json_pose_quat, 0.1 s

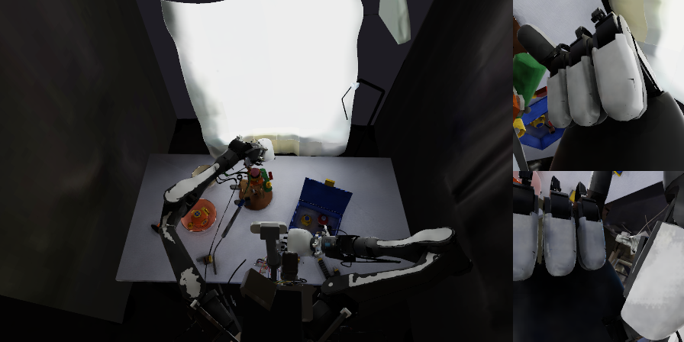R 219 -124 106, -17 3 -99, -23 -97 1, 49, tips 32 111 76, 35 37 82, 22 77 10, 38 76 -3, 52 74 -17. L 574 74 145, -21 24 -95, 57 -76 -32, 7, tips 33 -84 70, 34 -51 72, 21 -71 12, 36 -70 -1, 51 -70 -13. Camera -127 9 1200, 53 3 -85, 4 -100 -2
{"right": {"position": [0.219, -0.124, 0.106], "rotation": [0.004, -0.990, 0.115, 0.085], "gripper": 0.049, "thumb": [0.032, 0.111, 0.076], "index": [0.035, 0.037, 0.082], "middle": [0.022, 0.077, 0.010], "ring": [0.038, 0.076, -0.003], "little": [0.052, 0.074, -0.017]}, "left": {"position": [0.574, 0.074, 0.145], "rotation": [0.150, -0.935, -0.315, 0.063], "gripper": 0.007, "thumb": [0.033, -0.084, 0.070], "index": [0.034, -0.051, 0.072], "middle": [0.021, -0.071, 0.012], "ring": [0.036, -0.070, -0.001], "little": [0.051, -0.070, -0.013]}}

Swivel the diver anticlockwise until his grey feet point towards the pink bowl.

{"right": {"position": [0.220, -0.125, 0.106], "gripper": 0.056, "index": [0.035, 0.038, 0.082]}, "left": {"position": [0.562, 0.108, 0.141], "rotation": [0.158, -0.917, -0.361, 0.066], "gripper": 0.004, "thumb": [0.033, -0.085, 0.071], "index": [0.034, -0.051, 0.073]}}
